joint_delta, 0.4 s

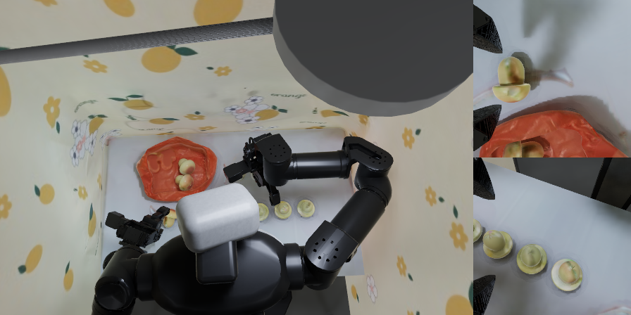R joints -74 -46 92 -133 2 65 97, 234 -154 180, -43 -8 -90, 82 37 -43, 92. L joints 53 22 10 -145 112 11 67, 191 227 72, 30 -17 -94, 85 -39 34, 66. Camera 6 -47 1377, 30 -1 -95, -7 -100 -1

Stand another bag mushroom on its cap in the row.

R500500500500500500500499 L499434491492536379522500
